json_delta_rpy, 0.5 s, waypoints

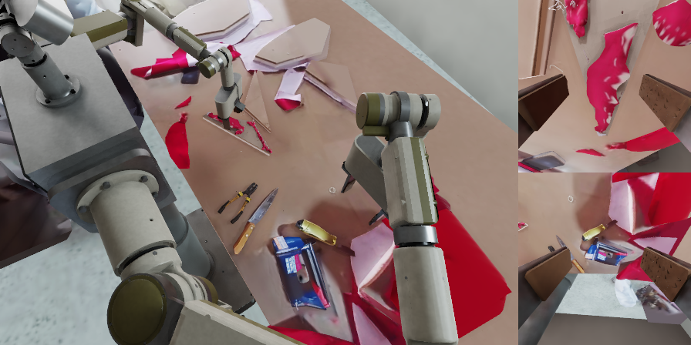R 423 -368 357, -2 0 -100, 0 -100 0, 84. L 411 235 54, 0 1 -100, -81 -59 -1, 84. Camera 78 -486 983, 27 42 -86, 84 -54 0

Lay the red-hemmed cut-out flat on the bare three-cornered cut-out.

{"right": {"rotation": {"roll": 0.0, "pitch": 0.0, "yaw": -0.1}}, "left": {"position": {"x": -1.5, "y": -0.7, "z": -35.3}, "rotation": {"roll": 0.0, "pitch": 0.1, "yaw": 0.1}}}
